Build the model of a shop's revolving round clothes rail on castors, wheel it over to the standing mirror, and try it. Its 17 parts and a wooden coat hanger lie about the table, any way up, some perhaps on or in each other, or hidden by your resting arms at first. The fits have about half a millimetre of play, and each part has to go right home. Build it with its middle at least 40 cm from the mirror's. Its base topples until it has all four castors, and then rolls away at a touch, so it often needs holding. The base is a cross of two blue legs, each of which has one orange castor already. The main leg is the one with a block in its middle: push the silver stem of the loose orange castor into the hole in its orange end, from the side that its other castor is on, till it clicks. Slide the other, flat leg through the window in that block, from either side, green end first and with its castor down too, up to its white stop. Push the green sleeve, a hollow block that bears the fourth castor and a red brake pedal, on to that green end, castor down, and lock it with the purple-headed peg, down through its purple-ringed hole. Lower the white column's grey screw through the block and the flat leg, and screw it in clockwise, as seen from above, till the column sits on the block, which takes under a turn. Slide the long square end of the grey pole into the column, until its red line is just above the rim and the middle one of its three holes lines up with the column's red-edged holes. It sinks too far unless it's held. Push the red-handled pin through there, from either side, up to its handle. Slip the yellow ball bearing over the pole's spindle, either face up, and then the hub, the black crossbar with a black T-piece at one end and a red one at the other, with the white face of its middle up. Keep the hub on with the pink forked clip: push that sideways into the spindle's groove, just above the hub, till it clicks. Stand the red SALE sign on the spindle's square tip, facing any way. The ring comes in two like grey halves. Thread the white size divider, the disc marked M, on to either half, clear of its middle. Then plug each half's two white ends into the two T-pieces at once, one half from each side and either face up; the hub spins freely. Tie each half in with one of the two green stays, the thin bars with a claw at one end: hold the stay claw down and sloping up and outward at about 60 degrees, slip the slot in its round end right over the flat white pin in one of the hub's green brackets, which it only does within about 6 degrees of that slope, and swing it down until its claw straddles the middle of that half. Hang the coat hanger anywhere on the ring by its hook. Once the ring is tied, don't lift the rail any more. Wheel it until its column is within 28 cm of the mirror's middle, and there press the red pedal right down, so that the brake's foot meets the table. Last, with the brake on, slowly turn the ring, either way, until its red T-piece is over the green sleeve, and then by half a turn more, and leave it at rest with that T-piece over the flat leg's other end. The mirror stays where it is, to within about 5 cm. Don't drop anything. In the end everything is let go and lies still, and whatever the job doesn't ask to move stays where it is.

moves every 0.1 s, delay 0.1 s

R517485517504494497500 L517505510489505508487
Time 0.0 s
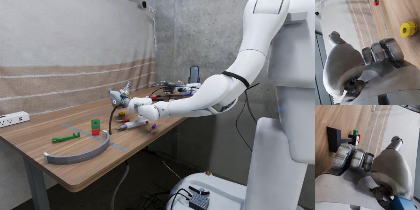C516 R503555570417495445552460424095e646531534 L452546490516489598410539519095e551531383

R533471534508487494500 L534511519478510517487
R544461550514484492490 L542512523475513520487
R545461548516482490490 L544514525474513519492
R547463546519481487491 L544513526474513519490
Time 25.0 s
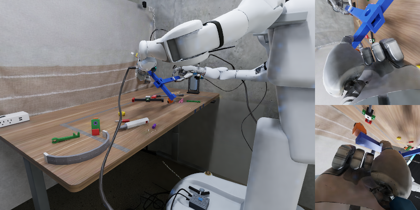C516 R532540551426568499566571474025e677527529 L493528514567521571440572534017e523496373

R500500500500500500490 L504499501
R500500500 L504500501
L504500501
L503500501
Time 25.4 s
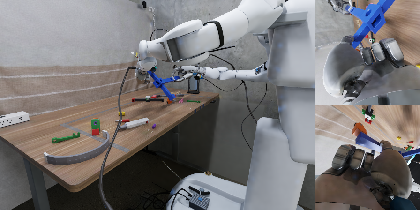C516 R532540551426568499566571474025e677527528 L493528514567521572440572534017e523496373

L503500501
R499500497 L503500501
R499501495 L503500501
R498501492 L503500501
R497500490 L503500501
R498500491 L503500501
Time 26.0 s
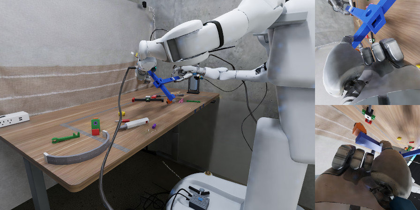C516 R531540550427568500566571474025e677527528 L493528514567521571440572534017e523496373

R497500492 L502500500
R496500490
R497499491
R496498490 L502500500
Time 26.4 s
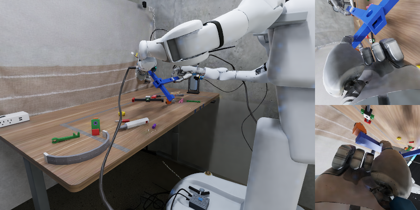C516 R531541549427568500566571474025e677528527 L493528514567521571440572534017e523496373

R500500500500500500490 L502500501
R500500500 L503500501
L503500501
L503500500
L503500500
R501500501 L502500500
R503500504 L502500500
R503499505 L502500500
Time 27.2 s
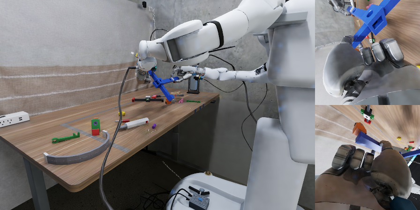C516 R530541549427568500566571473025e677528527 L493527514567521571440572535017e523496373

R502500504
R501500503
R501500502
R501500502
R501500502
R501500503
R501500503
R501500502
R501500502
R501500502
R500500502
R500500502
R500500502
R500500502
R500500502
R500500502
R500500502
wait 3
R501500503
R502500504
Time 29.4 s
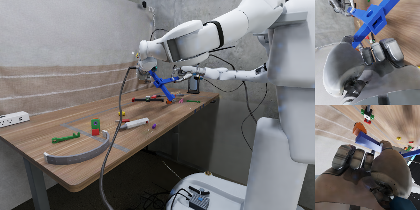C516 R531541550427568500566571474025e677528527 L494527514567521571441573535017e523496373

R503500504
R503499501 L503499502
R503500500 L503499502
R503501499 L502499501
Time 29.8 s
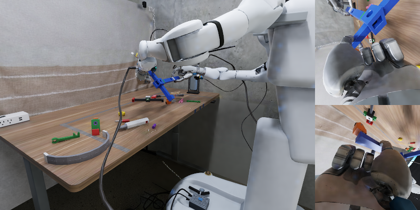C516 R532541553427568501565571473025e677527528 L493528514567521571440573534017e523496373

R502501497 L502499501
R501501495 L502499501
R500501494 L502499501
R500501494 L502499501
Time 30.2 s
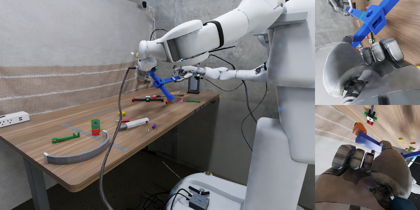C516 R533541554427568501565571473025e677527528 L493528514567521571440573534017e523496373

R500501494 L502499501
R500501494 L502499501
R500501494
R500501495
R500500497
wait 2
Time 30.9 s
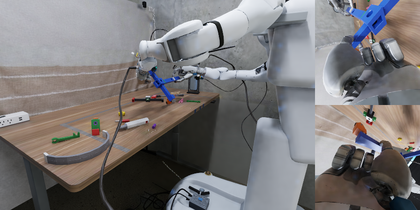C516 R533541553427568500566571474025e678527528 L494528514567521571441573535017e523496373

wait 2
R502502497499501501490
R504503496499503502490
R505506496499503502490
R506506496498503502490
R506506496498503502490
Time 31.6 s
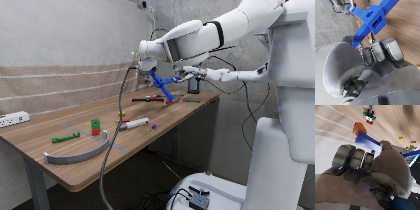C516 R534542551425566502563572471025e679528525 L494528514567521571441573535017e523496373

R506506496498503503490
R503504497
R501503498
hold
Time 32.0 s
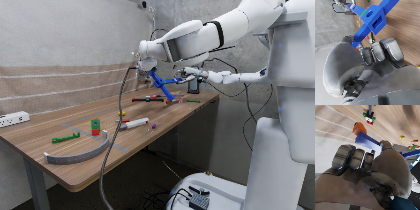C516 R536543550423564503560573468025e681529521 L494528514567521571441573535017e523496373

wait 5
R498500498
R496499496
R496499496
R498499497
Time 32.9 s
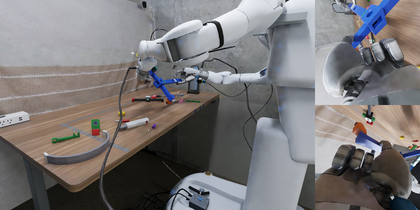C516 R535544549423564503560573467025e681529520 L494528514567521571441573535017e523496373

R499499498
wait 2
R497500497
R495500495
R495500495
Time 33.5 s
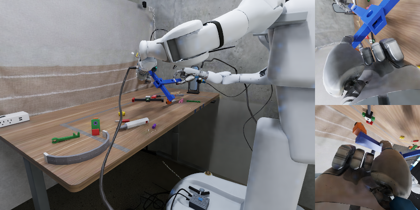C516 R534544549423564503559573467025e680530520 L493528514567521571441573535017e523496373

R497499496
R499499497
R499499498
R499499498
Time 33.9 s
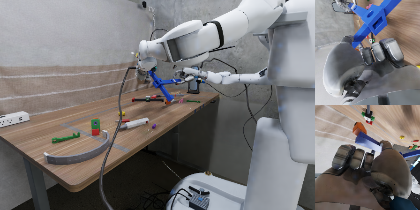C516 R533544548423564503560573467025e680530520 L493528514567521571440572534017e523496373

R499499498
R499499498
R499499498
hold
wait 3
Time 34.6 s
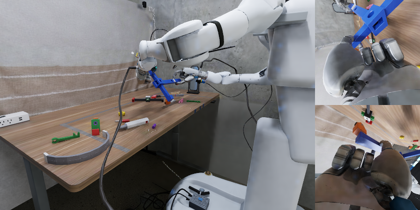C516 R533544548423564503560573467025e680530520 L494527514567521571441573535017e523496373

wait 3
R500500500499500498490
R501500501498500496490
R501500503
R501500504 L497501499
R501501504 L497501499
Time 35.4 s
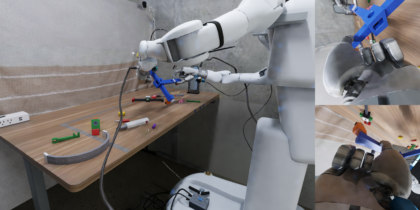C516 R533543547425566501562571466025e680530520 L494527514568520571441573535017e523496373

R501501504 L497501499
R501501504 L497501499
R501501504 L497501499
R501501504 L497501499
R501501504 L497501499
R501501503 L498501499
R501501503 L498501499
R501501503 L498500499
R501501503 L498500499
R501501503 L498500499
R501501503 L498500499
R501501502 L498500499
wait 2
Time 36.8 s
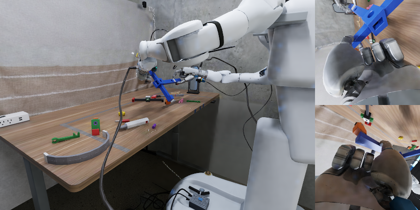C516 R533544548425566502562571466025e680530520 L494528514567521571441573535017e523496373

R499500498
R499500498
R499500498
R499500497
R499500497
R499500498
R499500498
R499500498
R501502496499500501490
R502503495498501501490
R503505494497502501490
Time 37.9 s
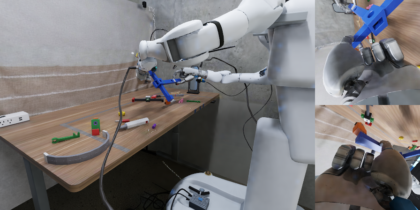C516 R534544548425566502562571465025e680530520 L494528514567521571441573535017e523496373

R503505494497502501490
R503506494496502501490
R503506493497502501490
R502503495
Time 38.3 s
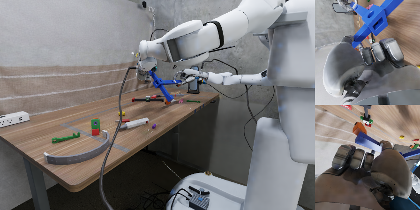C516 R535546547424565502559570461025e681531517 L494528514567521571441573535017e523496373

R501502496
R500501497
R500500497
R500500497
R500501497
R500501497
R500501497
R500501497
R500501497
R500501498
R500500498
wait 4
R498500497
R496499496
R496499497
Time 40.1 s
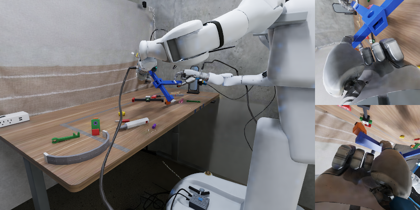C516 R535546546424565502559570459025e681531515 L494528514567521571441573535017e523496373

R497499497
R498499498
R500500500
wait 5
R500500500500501501490
hold
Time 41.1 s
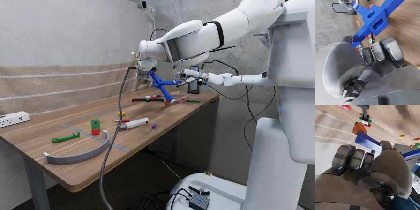C516 R534546545424565502559570460025e681531515 L494528514567521571441573535017e523496373

hold
L498501499
L498501499
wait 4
R499499499
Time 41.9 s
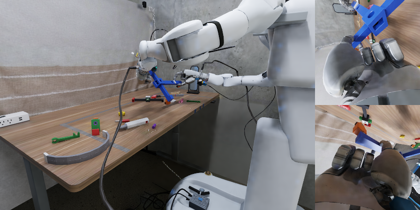C516 R534546545423564502558570459025e681532514 L494527514567521571441573535017e523496373

R498498496
R498498497
R499498498
R500499498
R499499498
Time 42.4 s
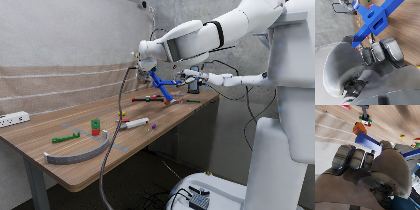C516 R534546544424564502558570459025e681532514 L494528514567521571441573535017e523496373

R499498499
R499498499
R500498499
R500498499
R499498499
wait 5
R499499498
R498499496499500499490
R497499495
R497499494
R497499494 L502500501
R500500500 L502500501
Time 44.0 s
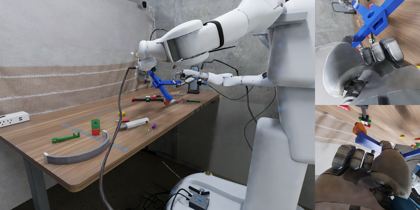C516 R533546544424565503559569458025e681532513 L493528513567521571440573534017e523496373

R500500500 L503500501
L503500501
L502500501
L502500501
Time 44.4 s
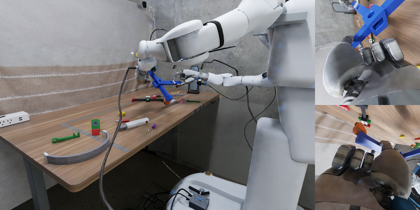C516 R533547544424565502559569458025e680532513 L493528514567521571440573534017e523496373

R498499497 L502500501
R497499495501501500490 L502500501
R496499493 L502500501
R496500492 L502500501
R497501494
R496501494500500501490
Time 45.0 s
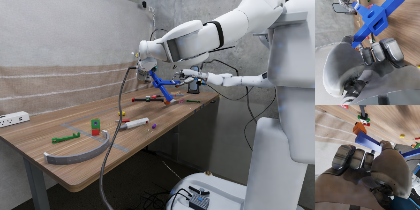C516 R532546542424565503558570458025e680533512 L494528514567521571441573535017e523496373

R497501495
R499501498
hold
hold
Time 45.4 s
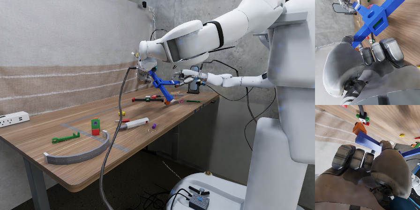C516 R531546540424564503558570458025e679533512 L494528514567521571441573535017e523496373

R498501498
R497501495
R496500494
R495500493
R495500493
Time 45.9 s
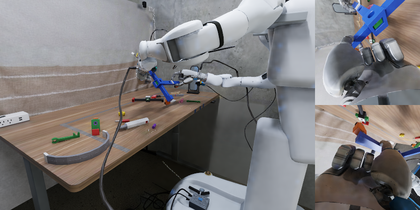C516 R530546539423564503557571458025e679534511 L494528514567521571441573535017e523496373

R495500493499500499490
R495500493
R495499492
R500500500 L503499501
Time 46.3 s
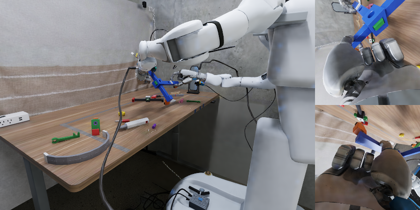C516 R528546537424565503558570457025e677535510 L493528514567521571440573534017e523496373

R500500500 L503499501
L502499501
hold
hold
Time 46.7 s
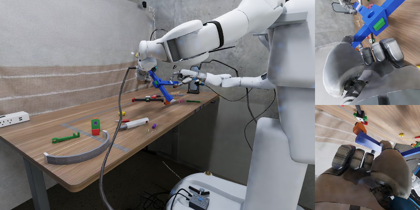C516 R528546537424565503558570458025e677535510 L493528514567521571440573534017e523496373

L502500500500501500514
L502500500500501500508
L502500500500500500505
hold
hold
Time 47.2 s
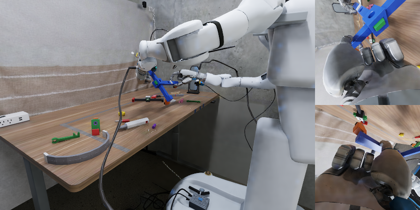C516 R528546537424565503558570458025e677535510 L493528514567521571440572535021e523496373

hold
hold
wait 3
L500500500500500500513
L500500500500500500513
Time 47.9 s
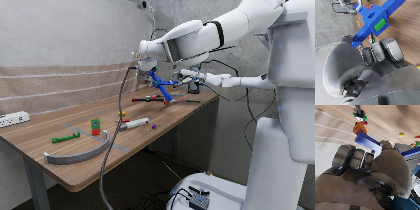C516 R528546537424565503558570458025e677535510 L494528514567521571440572535024e523496373

L499501500500500500506
L498501500
L498501500
L498501500
